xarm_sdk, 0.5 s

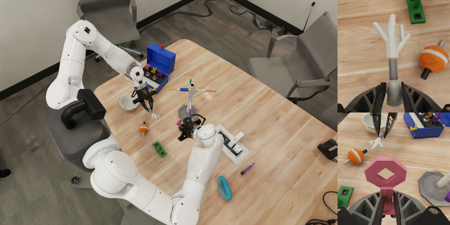R 385 -104 188, -3 73 -68, 99 11 8, 12. L 340 139 99, -6 -52 -85, -99 12 -1, 18. Camera 44 -447 1146, 31 41 -86, 79 -61 0
right.set_servo_cartesian([385.1, -103.7, 187.6, 173.6, -46.6, 101.0])
right.set_gripper_position(121)
left.set_servo_cartesian([340.4, 139.2, 99.5, -179.4, -31.5, -97.5])
left.set_gripper_position(190)

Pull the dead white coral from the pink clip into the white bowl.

right.set_servo_cartesian([385.2, -103.7, 187.7, 173.5, -46.6, 101.1])
right.set_gripper_position(0)
left.set_servo_cartesian([326.8, 204.6, 97.8, -180.4, -31.3, -101.3])
left.set_gripper_position(133)
